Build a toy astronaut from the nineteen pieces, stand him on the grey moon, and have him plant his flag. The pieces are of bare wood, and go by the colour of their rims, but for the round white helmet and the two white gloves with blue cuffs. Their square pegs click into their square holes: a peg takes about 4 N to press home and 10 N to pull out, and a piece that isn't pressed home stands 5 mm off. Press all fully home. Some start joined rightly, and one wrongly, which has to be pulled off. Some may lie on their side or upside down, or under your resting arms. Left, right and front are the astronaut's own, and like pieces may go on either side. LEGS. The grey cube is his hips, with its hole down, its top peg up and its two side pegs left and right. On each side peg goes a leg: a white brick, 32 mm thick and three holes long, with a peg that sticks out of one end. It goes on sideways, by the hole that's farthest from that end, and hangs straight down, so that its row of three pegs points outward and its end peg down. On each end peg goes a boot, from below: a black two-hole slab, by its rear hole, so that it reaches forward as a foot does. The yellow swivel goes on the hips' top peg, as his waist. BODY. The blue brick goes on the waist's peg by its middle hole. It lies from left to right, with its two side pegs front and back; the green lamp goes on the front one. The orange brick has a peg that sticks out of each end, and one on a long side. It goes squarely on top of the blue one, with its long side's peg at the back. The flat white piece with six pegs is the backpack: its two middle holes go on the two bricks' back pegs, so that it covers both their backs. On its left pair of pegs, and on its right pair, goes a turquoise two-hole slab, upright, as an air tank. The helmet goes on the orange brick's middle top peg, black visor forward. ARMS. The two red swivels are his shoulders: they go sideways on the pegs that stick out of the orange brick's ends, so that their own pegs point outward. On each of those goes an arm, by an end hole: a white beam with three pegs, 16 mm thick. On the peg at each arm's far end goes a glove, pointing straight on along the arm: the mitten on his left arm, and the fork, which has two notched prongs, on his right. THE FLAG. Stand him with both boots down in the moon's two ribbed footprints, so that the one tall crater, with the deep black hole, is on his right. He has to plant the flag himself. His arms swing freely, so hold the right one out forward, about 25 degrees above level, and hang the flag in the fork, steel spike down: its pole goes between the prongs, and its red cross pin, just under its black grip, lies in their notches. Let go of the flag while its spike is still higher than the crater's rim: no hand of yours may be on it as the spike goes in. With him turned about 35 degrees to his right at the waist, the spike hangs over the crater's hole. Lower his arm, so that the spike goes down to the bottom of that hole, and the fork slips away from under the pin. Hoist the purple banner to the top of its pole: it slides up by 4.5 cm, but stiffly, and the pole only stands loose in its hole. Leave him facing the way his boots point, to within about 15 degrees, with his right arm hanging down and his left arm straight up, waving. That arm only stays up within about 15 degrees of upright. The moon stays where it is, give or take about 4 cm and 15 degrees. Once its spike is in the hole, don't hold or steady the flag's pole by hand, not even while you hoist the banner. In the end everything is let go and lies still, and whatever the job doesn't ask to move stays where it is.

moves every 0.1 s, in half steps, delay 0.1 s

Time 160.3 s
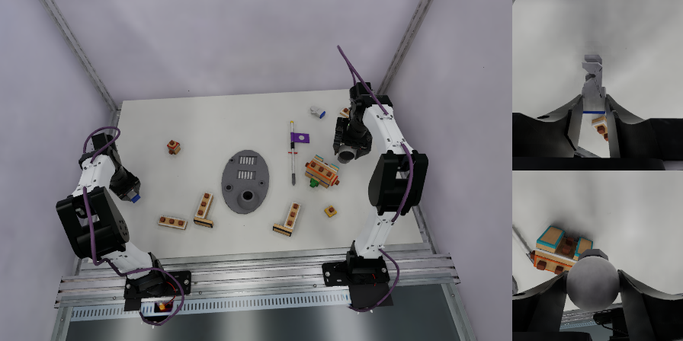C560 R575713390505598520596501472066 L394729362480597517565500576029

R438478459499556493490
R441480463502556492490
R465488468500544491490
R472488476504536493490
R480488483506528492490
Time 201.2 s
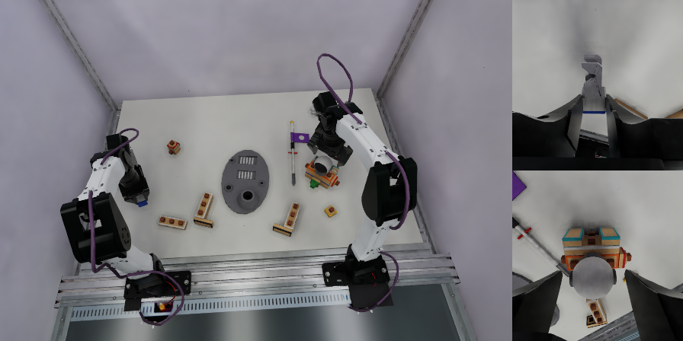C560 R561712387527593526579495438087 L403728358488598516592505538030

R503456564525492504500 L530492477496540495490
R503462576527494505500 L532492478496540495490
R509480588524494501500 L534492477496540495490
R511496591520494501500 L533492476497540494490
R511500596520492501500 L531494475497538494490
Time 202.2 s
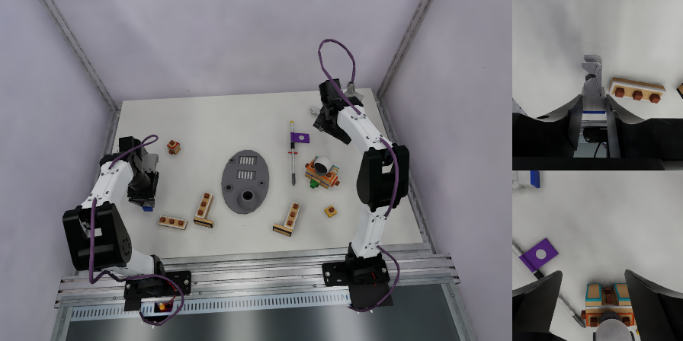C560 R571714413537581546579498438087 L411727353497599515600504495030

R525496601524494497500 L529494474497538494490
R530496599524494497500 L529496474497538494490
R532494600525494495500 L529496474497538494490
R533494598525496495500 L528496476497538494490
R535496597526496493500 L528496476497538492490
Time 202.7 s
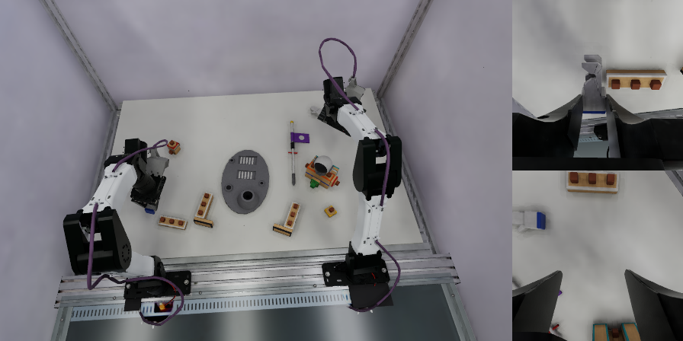C560 R580720428545573552578498437087 L414726351501599514597503474030

R538496596526496493500 L528496476497538492490
R540496593526496493500 L528496476497538492490
R544502588524496492500 L531496475497538492490
R548510581522498493500 L529498474497540492490
R543510574519498494500 L528498476496538491490
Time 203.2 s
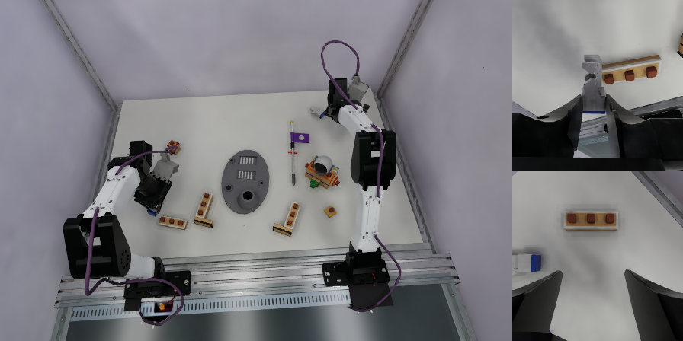C560 R590727440553564556575496434087 L417726349505599513589502455030

R523498559516496499500 L529498474496542491490
R506480546514492503500 L532498474496546491490
R491466536512490506500 L536498469496550491490
R485458533512488506500 L537496467497552489490
R484462530512490508500 L535498466497554489490
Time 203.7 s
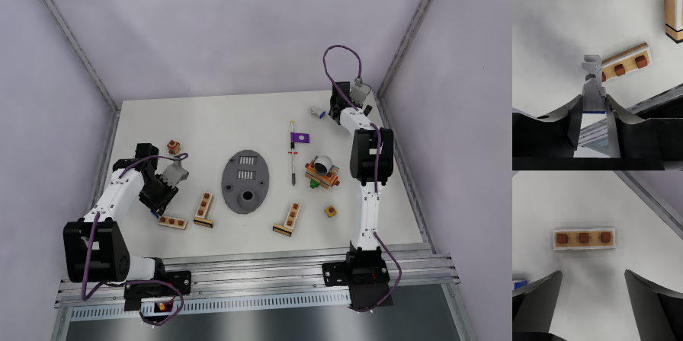C560 R596732445558560556573494432087 L421726347509599511575500434030

R486468527510490507500 L534498468497554489490
R485472524510490507500 L534500468497554489490
R486482518505490507500 L534498470497554489490
R489492508503492506500 L534500470497552487490
R491494504502494505500 L534500470497552487490
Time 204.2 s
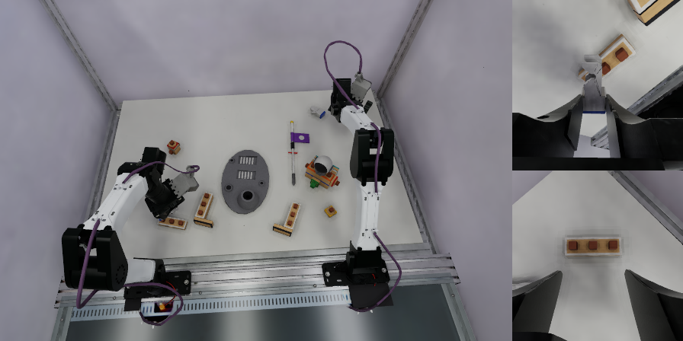C560 R595728448555558560575498434087 L425725344514599507552499414030

R497494501 L534500470497550487490
R500494500 L534500468496550487490
R501494498 L533500472495548488490
R501492498 L532500474495548488490
R501492498 L532500474496546487490
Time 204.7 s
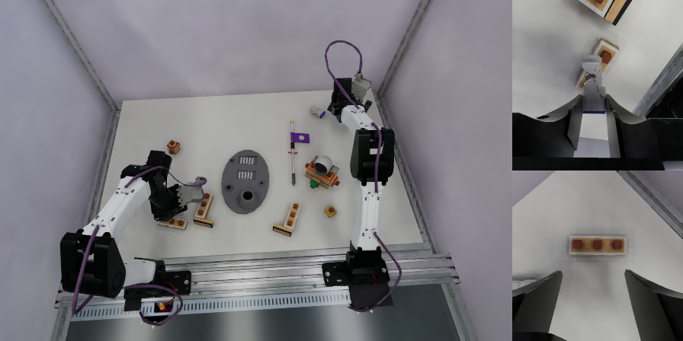C560 R594729449552559561576500435087 L429725342518598504526499403030

R501492498 L531500475496544487490
R501492498 L533500476497544487490
R501492498 L533500479497544487490
R501494498 L533500483496544487490
R501494498 L531500487496542487490
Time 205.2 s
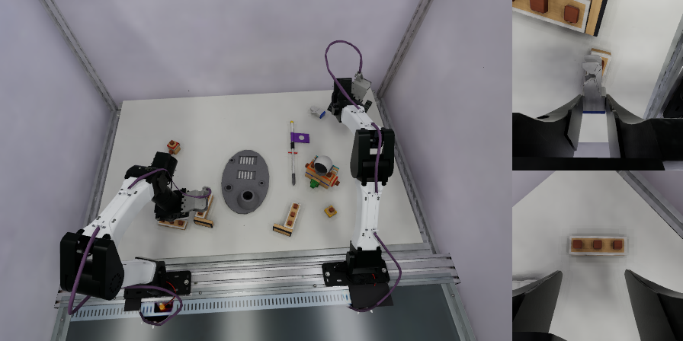C560 R594729449552559561576500435087 L433725341521598500501500400030

R501494498 L533500497498538486490
R501494498 L535502507500534487490
R501494498 L530502507499524488490
L523508503498516490490
L519510498498510490490
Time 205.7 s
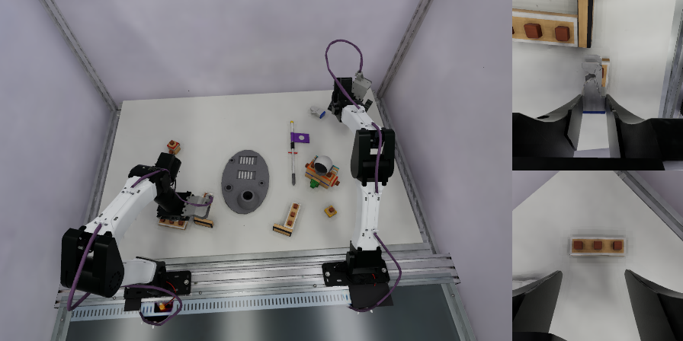C560 R594728449552559562576500435087 L436726341523597496483500401030

R501504498 L516514495496506491490
R499506497 L516520490494504490490
R501506498 L515524485491504491490
R501506498 L514526482490504493490
R501506498 L513524484490502493490
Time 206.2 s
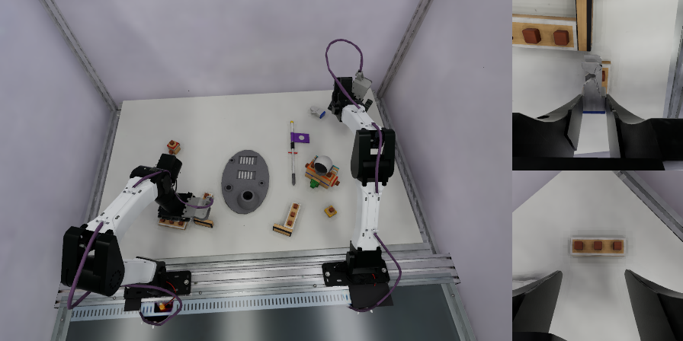C560 R594727449552559562576500435087 L436728342524597496480501402030

R501506498 L514518487493502492490
R499504497 L513512489493502492490
R499504497 L514508489495502493490
R499506497 L514506489495502493490
R501506498 L513506489495502493490
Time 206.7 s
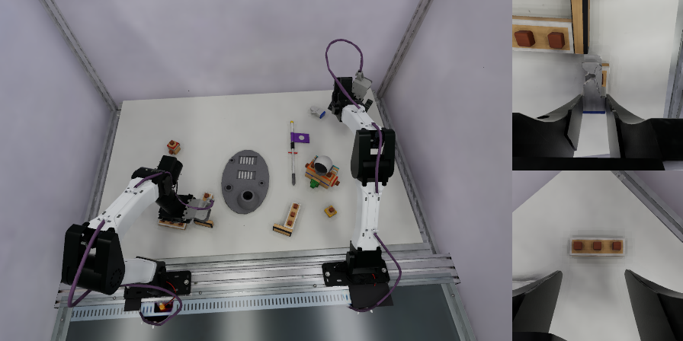C560 R594727449553558562576500435087 L436730341523597495479500402030

R499504497 L513506489493502492490
R499506497 L513506489495502493490
R499506497 L509504491496502495490
R501506498 L505502494
hold
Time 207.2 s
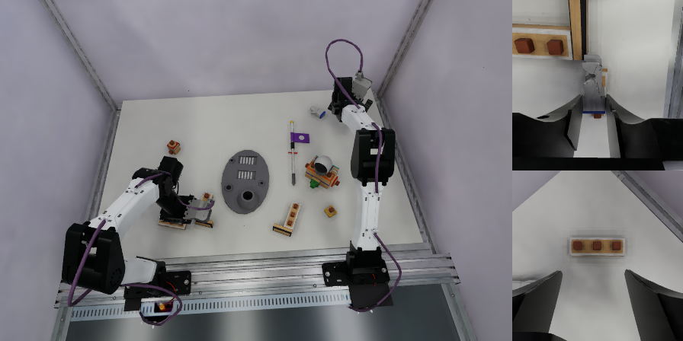C560 R594727449553559562576500435087 L438730340526596493479499402030

hold
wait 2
L502504496
L504508493
L505510491
L503512495
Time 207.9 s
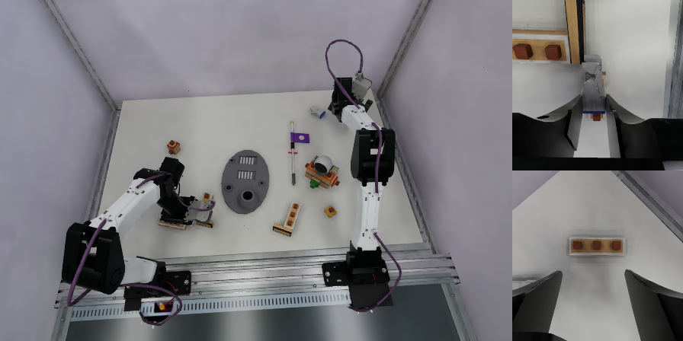C560 R594727448553559562576500435087 L439731339527596492477498403030

L501510503
L500506504
L499504506
L500502504
L498502504
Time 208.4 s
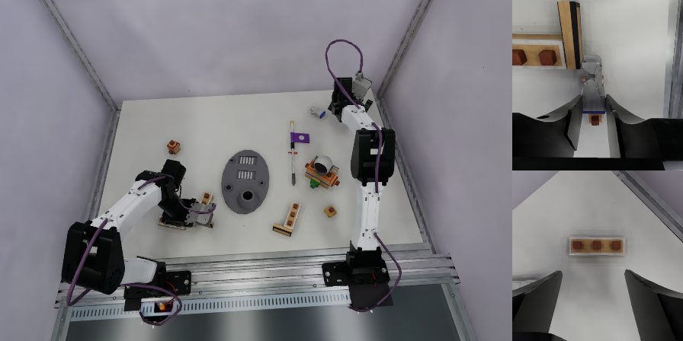C560 R594727448553559562576500435087 L439733339526596492476498403030

hold
hold
hold
L497500505502494501490
L496500507504494502490
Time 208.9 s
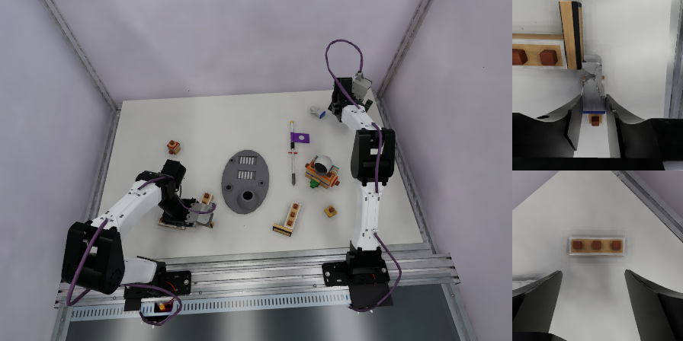C560 R594727448553559562576500435087 L439733339527596492477498403030

L495500506
L495500504
L496498503
L496498503
L495498502
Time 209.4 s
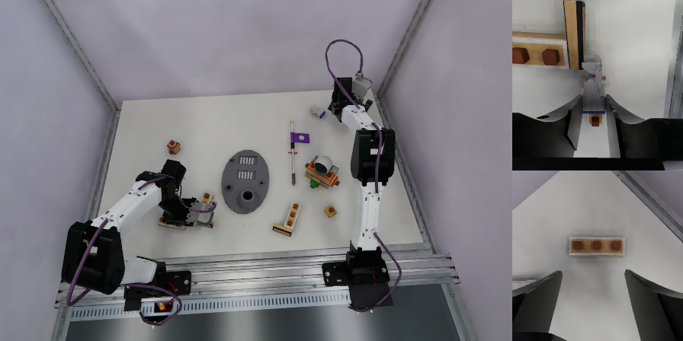C560 R594727448553559562576500435087 L439733339527596493479499402030

L495498502
L495498502
L496498503
L496498503
hold
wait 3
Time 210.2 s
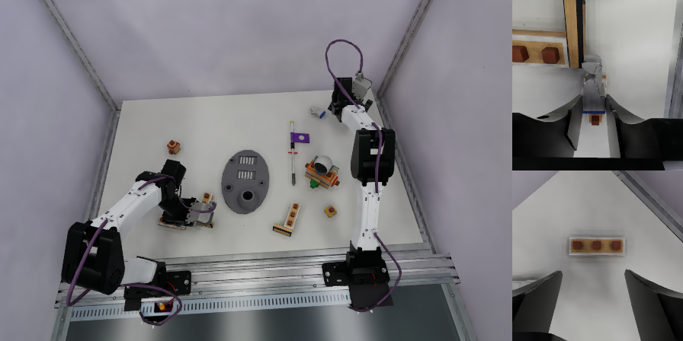C560 R594727448553559562576500435087 L439733340526596494479499402030

L497502501
L496506500
L496508500
L496510500
L497508501
L496508503
L497506501
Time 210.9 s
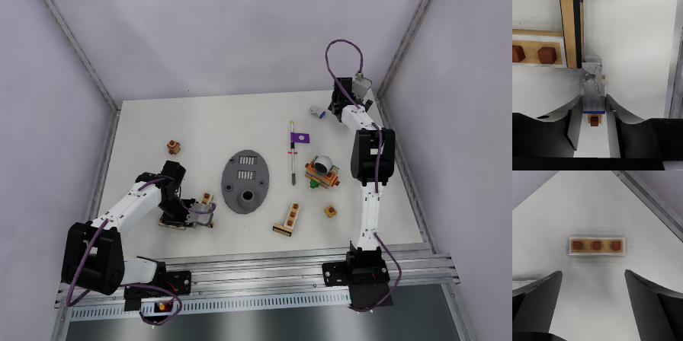C560 R594727448553559562576500435087 L438734339526596494479499402030

L496506500
L496506500
L496506500
L496506500
L496506500
L497506501
L497506501
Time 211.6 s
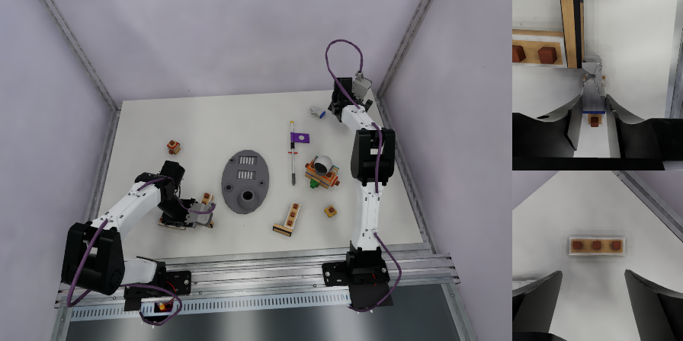C560 R594727448553559562576500435087 L438734339527596494479499402030

L497506501
L497506501
L497506501
L497506501
L497506501
L498506508503496504490
L498506517506492505490
L501504521507500504490
L505502521509510500490
L506496519507502499490
L504496518506492501490
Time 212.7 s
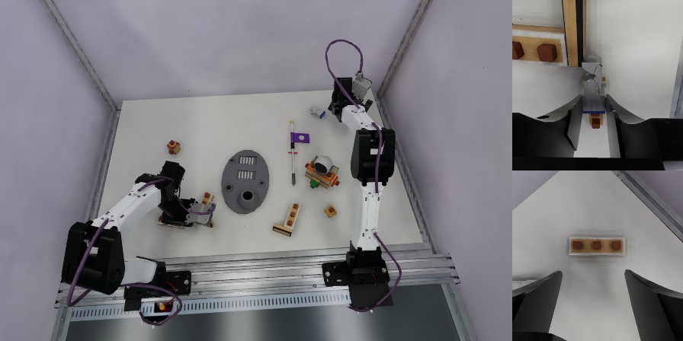C560 R594727448553559562576500435087 L437735341525597496479501402030

L508494520507498499490
L513492523508508497490
L509494518506504497490
L504494513503496499490
L506496505500496500490
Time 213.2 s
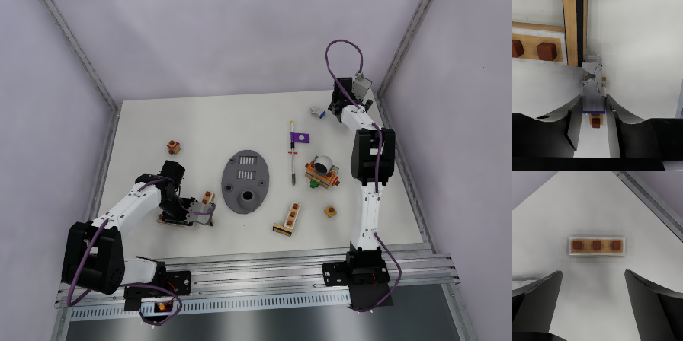C560 R594727448553559562576500435087 L437735342525597499478504402030

L506496497496498498490
L507496490495500497490
L507496490495500497490
L508498484490498497490
L507498479488498498490
L507498481490498497490
L507498481490498497490
L507498481490498497490
L507498481490498497490
L507498481490498497490
L506498483490498497490
L507498486492498498490
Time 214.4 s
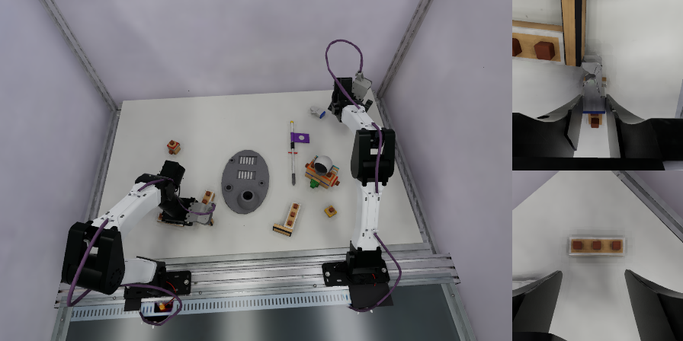C560 R594727448553559562576500435087 L437735342524597498479503402030

L508498488493500496490
L507498490493500496490
L506498492495500497490
L505498496
L504498500
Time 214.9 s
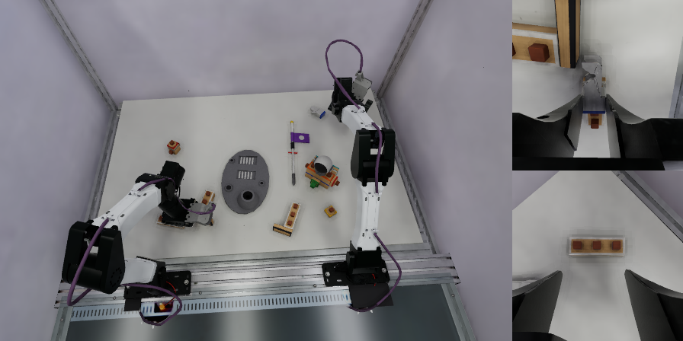C560 R594727448553559562576500435087 L437735340525597495480500402030

L504498502
L503498506
L503498508
L503498508
L502498510
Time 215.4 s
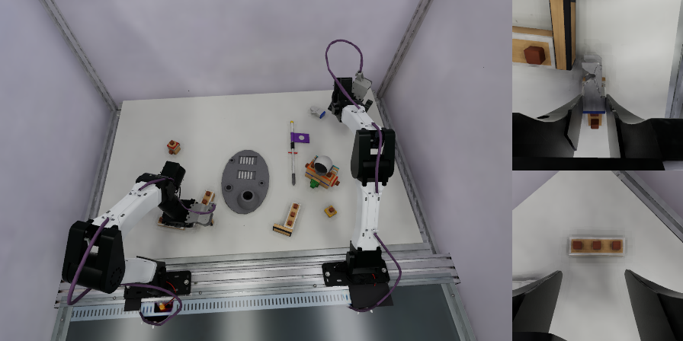C560 R594727448553559562576500435087 L438735339525597493480499402030

L500498509
L500498509
L499508502
L497514496501502498490
L497518494
L496522491498502499490
L494524486497502501490
L494524486
L494522486
L494516490
L496510495500500500490
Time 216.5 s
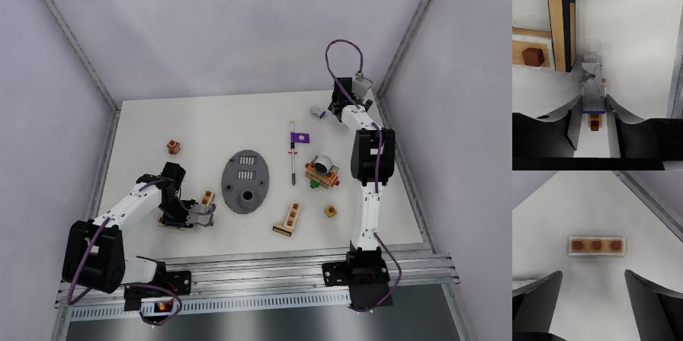C560 R594727448553559562576500435087 L438736339526596494480499402030

L496506498
L497504501503500499490
L497504501
L497504501
L497504501
L497504501
L499504502
L500504500
L498504499
L499504497
L499504497
hold
L499502497
